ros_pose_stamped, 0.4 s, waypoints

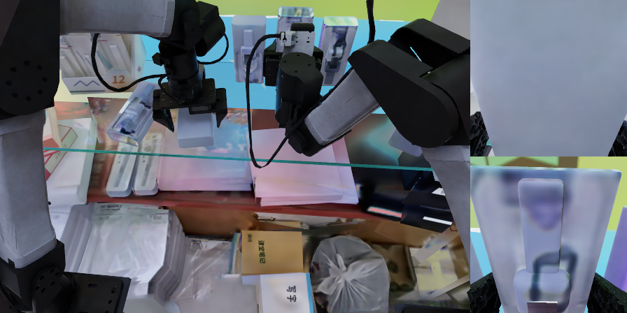R 512 -41 96, 100 0 2, 0 -100 -2, 67. L 352 150 20, 0 0 -100, 17 -98 0, 94. Camera -81 -4 539, 56 10 -82, 10 -99 -5
right_pose: {position: {x: 0.5116, y: -0.0413, z: 0.0956}, orientation: {x: -0.702, y: 0.004, z: -0.712, w: 0.007}}
right_gripper: {position: 0.0672}
left_pose: {position: {x: 0.3516, y: 0.1498, z: 0.0202}, orientation: {x: -0.996, y: -0.087, z: 0.000, w: 0.001}}
left_gripper: {position: 0.0939}

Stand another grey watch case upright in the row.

right_pose: {position: {x: 0.5123, y: -0.0399, z: 0.0781}, orientation: {x: -0.717, y: -0.007, z: -0.697, w: 0.002}}
right_gripper: {position: 0.0487}
left_pose: {position: {x: 0.3541, y: 0.1488, z: 0.0258}, orientation: {x: -0.997, y: -0.083, z: 0.005, w: 0.002}}
left_gripper: {position: 0.0825}
